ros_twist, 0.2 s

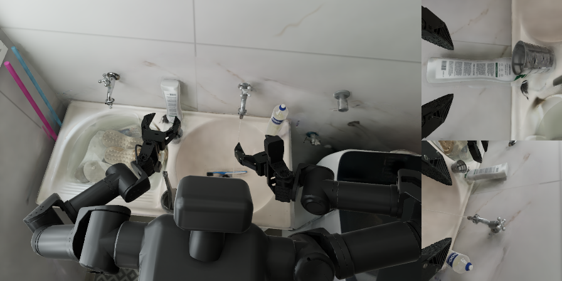R 401 -116 285, 79 34 -50, 39 -92 -1, 94. L 525 206 173, 96 -12 -25, 11 99 -5, 82. Camera -47 -2 1267, 40 2 -92, 9 -100 2

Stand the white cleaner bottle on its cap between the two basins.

right_twist: {linear: {x: 0.000, y: 0.000, z: 0.000}, angular: {x: 0.00, y: 0.00, z: 0.00}}
right_gripper: {position: 0.094}
left_twist: {linear: {x: -0.141, y: 0.063, z: 0.103}, angular: {x: 0.01, y: -0.02, z: -0.32}}
left_gripper: {position: 0.083}
